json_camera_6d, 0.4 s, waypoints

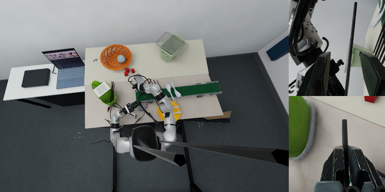R -78 -80 899, -62 -15 77, 73 -47 49, 6. L -36 45 850, 85 -53 -2, 20 28 94, 35. Camera 987, -1 -30 -95
{"right": {"position": [-0.078, -0.080, 0.899], "rotation": [-0.287, -0.872, -0.398, 0.733, -0.467, 0.494], "gripper": 0.006}, "left": {"position": [-0.036, 0.045, 0.850], "rotation": [0.487, 0.801, -0.348, 0.201, 0.285, 0.937], "gripper": 0.035}}

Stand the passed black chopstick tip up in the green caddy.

{"right": {"position": [-0.088, -0.077, 0.892], "rotation": [-0.295, -0.869, -0.397, 0.711, -0.477, 0.516], "gripper": 0.000}, "left": {"position": [-0.020, 0.048, 0.850], "rotation": [0.453, 0.841, -0.294, 0.148, 0.254, 0.956], "gripper": 0.036}}
